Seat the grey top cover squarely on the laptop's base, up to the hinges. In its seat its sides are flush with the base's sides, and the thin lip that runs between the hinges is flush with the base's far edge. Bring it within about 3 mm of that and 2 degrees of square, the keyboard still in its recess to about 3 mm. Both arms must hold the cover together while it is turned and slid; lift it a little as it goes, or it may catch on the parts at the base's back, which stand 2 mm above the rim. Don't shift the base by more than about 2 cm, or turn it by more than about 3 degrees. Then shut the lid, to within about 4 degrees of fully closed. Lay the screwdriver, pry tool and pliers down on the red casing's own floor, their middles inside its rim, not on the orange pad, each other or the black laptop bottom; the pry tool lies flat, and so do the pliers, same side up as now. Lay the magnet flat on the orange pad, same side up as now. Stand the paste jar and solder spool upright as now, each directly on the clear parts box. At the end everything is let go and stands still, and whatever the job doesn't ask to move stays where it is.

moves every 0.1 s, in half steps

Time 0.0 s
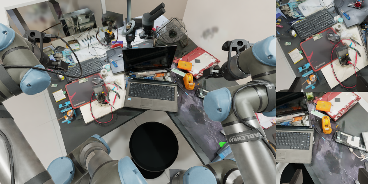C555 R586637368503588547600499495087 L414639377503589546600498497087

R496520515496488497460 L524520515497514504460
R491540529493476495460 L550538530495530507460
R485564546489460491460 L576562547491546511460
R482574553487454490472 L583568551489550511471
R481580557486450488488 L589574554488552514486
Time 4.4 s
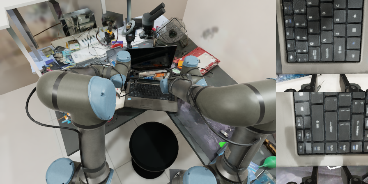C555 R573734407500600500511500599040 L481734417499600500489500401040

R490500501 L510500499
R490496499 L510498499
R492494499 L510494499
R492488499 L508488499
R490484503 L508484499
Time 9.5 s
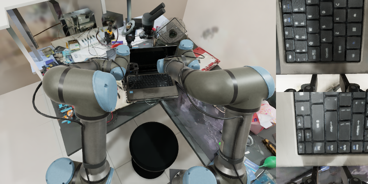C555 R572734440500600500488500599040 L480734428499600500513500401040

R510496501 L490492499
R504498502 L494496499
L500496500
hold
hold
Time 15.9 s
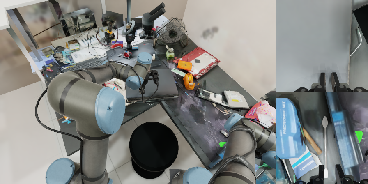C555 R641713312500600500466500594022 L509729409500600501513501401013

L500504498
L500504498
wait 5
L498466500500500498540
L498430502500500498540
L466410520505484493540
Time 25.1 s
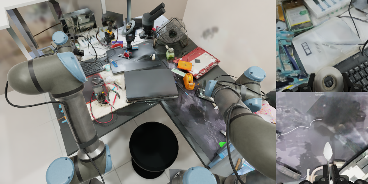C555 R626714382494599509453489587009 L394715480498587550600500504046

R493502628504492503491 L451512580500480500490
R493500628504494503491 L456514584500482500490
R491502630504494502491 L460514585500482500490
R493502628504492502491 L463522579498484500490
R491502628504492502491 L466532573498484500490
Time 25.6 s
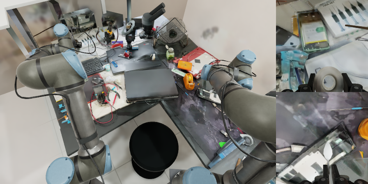C555 R625714411492599513448485584009 L385717498491586550598500518046

R493502626504492503491 L479550543498490500490
R491504626502494504491 L490560519
R493504626502492504491 L500554500
R491502628504492502491 L500542498
R493502628504492503491 L502524498
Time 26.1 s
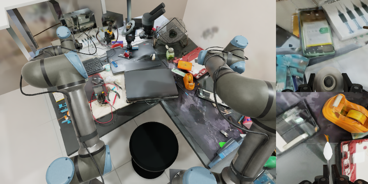C555 R623714440489598515444481580009 L383726503489586549598500521046

R491504628504494503491 L502516498
R493508628502494504491 L502510498
R491512626504492502491 L500510498
R492524622504492502491 L500510498
R494536616504492502491 L500508498
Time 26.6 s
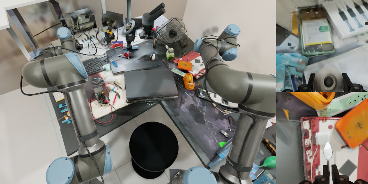C555 R621716468486597518440477576009 L383727502489587549598500521046

R495564577 L500504498
R497584539
R499578506
R500558502
R500528500
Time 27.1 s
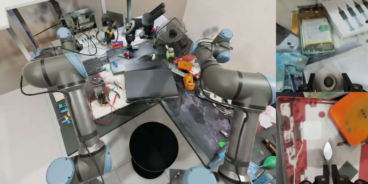C555 R621729476485597519439476575009 L383727502489587549598500521046

R500516498
R500504498
hold
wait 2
R502502500500500500517 L500500500500500500514
R502502500500500500517 L500500500500500500514
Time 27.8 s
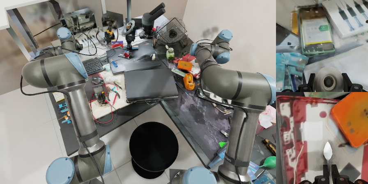C555 R621730476485597519439476575015 L383727502489587549598500521049

R502502500500500500517 L500500500500500500514
R500500500500500500506 L500500500500500500508
hold
hold
R500478500 L503472488
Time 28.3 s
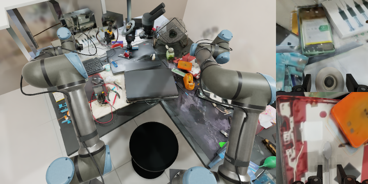C555 R621730476485597519439476575026 L383727502489587549598500521060

R500454500 L505446475
R491428493498504500500 L514424450500504500500
R480416488498508500500 L523420439502506500500
R454430473494518497500 L538444417500514500500
R437446461491526495500 L547462408502518500500
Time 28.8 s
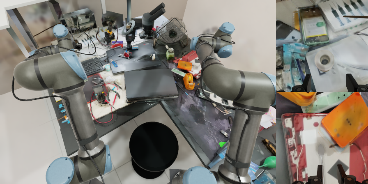C555 R616717472487598517444479580026 L388715489492587549599500516060

R422468451489530493500 L556484399500524500500
R421474449489530495500 L561488400502524500500
R419482449487530495500 L574492411500524500500
R421484449487532495500 L585492417502524500500
R419490449489532495500 L599492438500526500500
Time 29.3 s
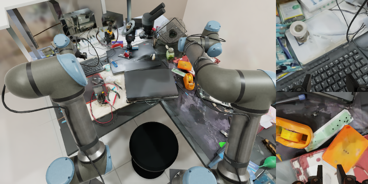C555 R598713461494599509465489593026 L404714468502587549600500497060

R419494449489532495500 L609496451502526500500
R419498449489530495500 L617496470500526500500
R419500449487530493500 L620498476502524500500
R430502454489526495500 L621496482500524500500
R439502461491524495500 L621498482502524500500
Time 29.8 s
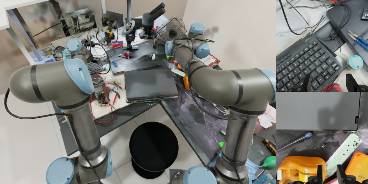C555 R581714450499600501487499599026 L429714461511587548598500478060

R467500478496514498500 L609496485500522500500
R485498490498506498500 L599498486502520500500
R500496500 L557496491500510500500
R500496500 L526494497
R500496502 L502494500
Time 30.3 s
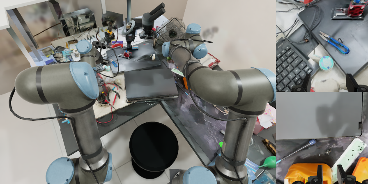C555 R578715448500600499491501600026 L444715459516587547595499468060

L502494502
L502494502
L500494502
L500494502
hold
hold
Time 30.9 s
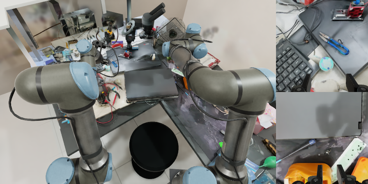C555 R578714448500600499491501600026 L444714459516587547595500469060

hold
hold
R500532500500500500512 L503520510500500500492
R500566502500500500512 L506538519500500500492
R500602502500500500510 L510562531500500500493
R500610500 L510570535
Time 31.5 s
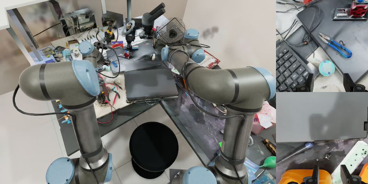C555 R578725449500600500491500600038 L445720463516587547595500469051

R502594498 L510570535
R502574498 L510566533
R502542498 L509550523
R502528498 L506540517
R502512498 L503520508
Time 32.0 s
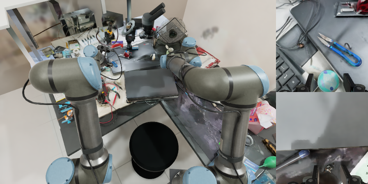C555 R578737449500600500491500600038 L447731469516587547595500469051

R502510498 L500512504
R502506498 L500506500
R502506498 L500506500
R500504498 L500504500
hold
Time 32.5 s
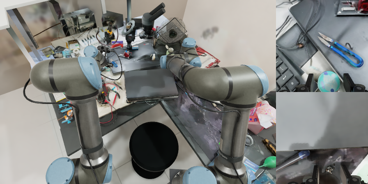C555 R578738448500600500491500600038 L447732469516587547595500469051

hold
hold
hold
R500500500500500500462 L500502500500500500460
R500502500500500500462 L500502500500500500460
R500502500500500500464 L500500500500500500460
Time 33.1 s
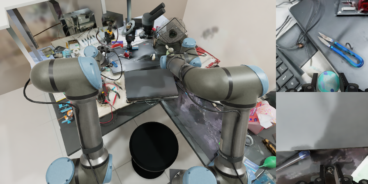C555 R578738448500600500491500600018 L447732469516587547595500469037

R500500500500500500481 L500500500500500500463
R500500500500500500482 L500500500500500500463
R500500500500500500482 L500500500500500500463
R500478500 L500480500
R500456500 L500458500
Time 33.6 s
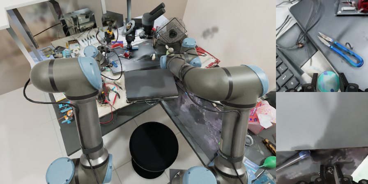C555 R578736448500600499491501600018 L447731469516587547595499469037

R500424500 L500430500
R500410504 L500418502
R500434504 L500442502
R500468504 L500470502
R500494502 L500494500
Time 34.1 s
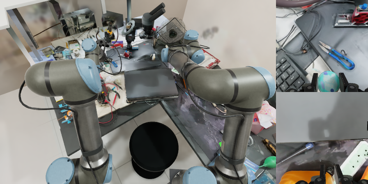C555 R578725448500600499491501600018 L447720469516587547595499469037

R500494502 L500496500
R500496502 L500496500
L500496500
L500496500
hold
hold
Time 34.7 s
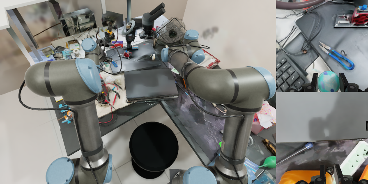C555 R578724448500600500491500600018 L447720469516587547595500469037

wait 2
R510496519 L466496498500494500490
R521492538 L429492496500486500490
R534490562 L388490493500478500490
R537492570 L378488492500474500490
R542490578 L370488491500474500490
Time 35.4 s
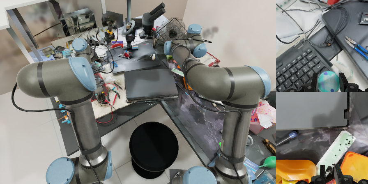C555 R584721460500600500491500600018 L429718468510587549598500481037

R541492576 L370486491500474500490
R541502572 L369490500500474500490
R536512568 L370492508500472500490
R523536540 L384496542500470500490
R510552517 L397506567500468500490
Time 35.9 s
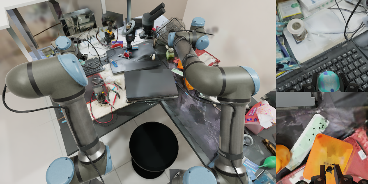C555 R591722474500600501491500600018 L401715471499586550600500503037

R500550498 L423512600500470500490
R500536498 L436516608498472500490
R500520498 L459540592498480500490
R500514496 L471564564498486500490
R500508498 L487568528500494500490
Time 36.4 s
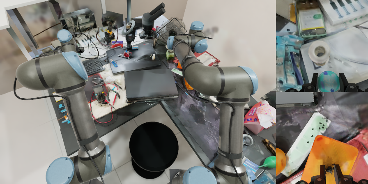C555 R591727474500600500491500600018 L390723490490587549598500520037

R500506498 L496552515
R500504498 L500528502
R500506498 L502518500
R500506498 L500506498
R500504500 L500506498
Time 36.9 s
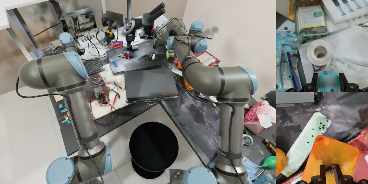C555 R591728474500600500491500600018 L389727491489586549598500521037

L500506498
L500504500
hold
hold
hold
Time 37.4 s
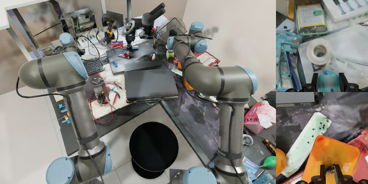C555 R591728474500600500491500600018 L389727491490587549598500521037

hold
R500500500500500500516 L500500500500500500515
R500500500500500500516 L500500500500500500515
R500500500500500500516 L500498500500500500515
R500500500500500500507 L500498500500500500509
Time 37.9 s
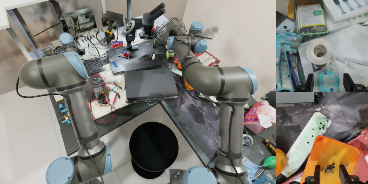C555 R591728474500600500491500600033 L389728491490587549598500521052

hold
hold
R500468498 L501482494
R500436498 L502466486
R494418466504514500500 L505446475
R486422437508530497500 L507440471
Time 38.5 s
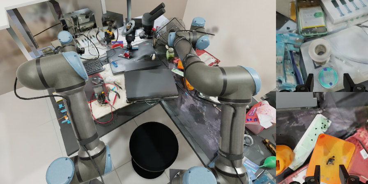C555 R591719470500600500496500600033 L390722488490587549598500520052

R480450400512546497500 L506432469
R477466390513550494500 L506430469
R478484380513552494500 L507426471
R476484382513552494500 L507426473
R476488382514552496500 L505434477
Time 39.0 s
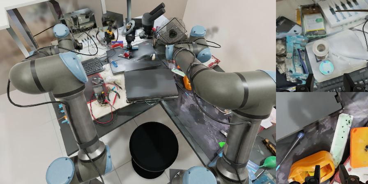C555 R586713445506599509534490594033 L391706482490587549598500520052

R476488380514552496500 L504442479
R478490380513552494500 L503466488
R478492380513554494500 L501484494
R479496392513548494500
R480496402512544497500
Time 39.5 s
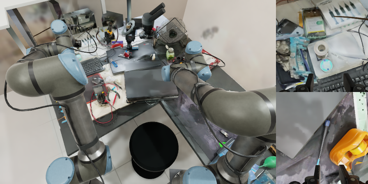C555 R581712419515598514567479571033 L392701480490587549598500521052

R487496443508524499500
R495496474504512500500
hold
hold
hold
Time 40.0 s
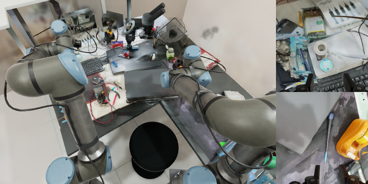C555 R580712414517597515572477565033 L392701480490587549598500521052

hold
R501526508498508502481
R504552516497516504481
R509582521495520507483
R513590521497520506500
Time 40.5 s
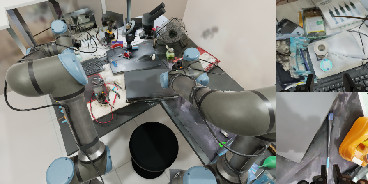C555 R581722416516598512578480559015 L392701480490587549598500521052

R514592518497512504500
R514586514498506502500
R509564507
R507546505
R504524502
